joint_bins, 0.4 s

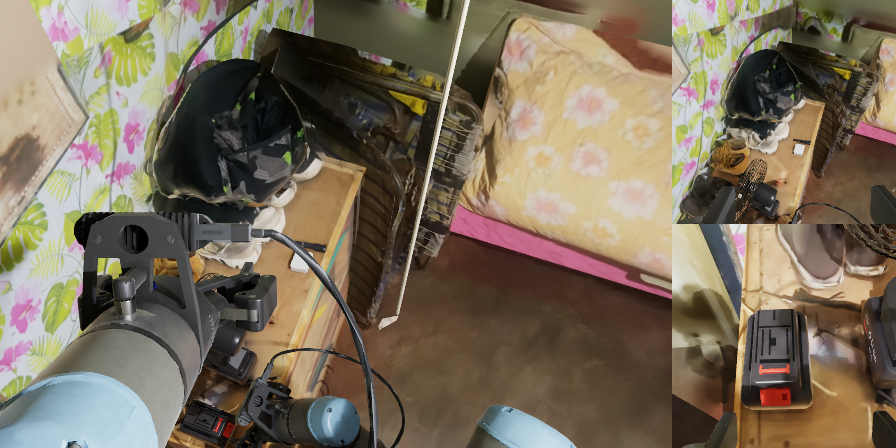R joints -22 -92 -152 11 99 -8, 246 142 92, 10 64 -76, 98 -19 -3, 88. L joints -123 -78 -31 -126 119 -34, 217 79 814, 70 13 -70, 18 -98 0, 87. Camera -9 -90 1313, 51 9 -85, 18 -98 0

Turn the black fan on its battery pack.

93 76 138 196 160 114 255 128 128 128 128 128 128 254
